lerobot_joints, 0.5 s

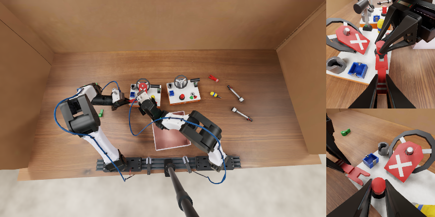R joints 53 121 62 28 15 8, 358 152 70, 71 50 -50, 58 -81 1, 23. L joints 21 124 76 -63 57 114, 349 232 72, 13 -86 -50, -99 -15 -1, 13. Camera 31 33 899, 31 -1 -95, -2 -100 0
{"right_j1.pos": 53.1, "right_j2.pos": 121.3, "right_j3.pos": 61.8, "right_j4.pos": 28.5, "right_j5.pos": 14.9, "right_j6.pos": 8.1, "right_grip.pos": 24, "left_j1.pos": 20.7, "left_j2.pos": 124.0, "left_j3.pos": 76.3, "left_j4.pos": -62.6, "left_j5.pos": 57.2, "left_j6.pos": 114.3, "left_grip.pos": 14}

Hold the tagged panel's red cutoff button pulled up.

{"right_j1.pos": 53.0, "right_j2.pos": 118.5, "right_j3.pos": 62.4, "right_j4.pos": 25.3, "right_j5.pos": 14.7, "right_j6.pos": 8.4, "right_grip.pos": 0, "left_j1.pos": 19.5, "left_j2.pos": 124.3, "left_j3.pos": 74.7, "left_j4.pos": -59.5, "left_j5.pos": 58.5, "left_j6.pos": 111.8, "left_grip.pos": 0}
